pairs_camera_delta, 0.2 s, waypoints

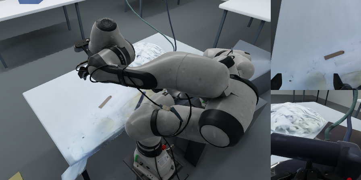R 184 -125 1435, 16 -32 93, 98 -6 -19, 0. L -208 -73 913, -33 40 85, 75 -43 49, 89. Camera 950, 0 -74 -68

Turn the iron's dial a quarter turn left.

R: position x=+6 y=+27 z=-6 rotation rx=-2.0 ry=-0.4 rz=-0.4 grip=+1
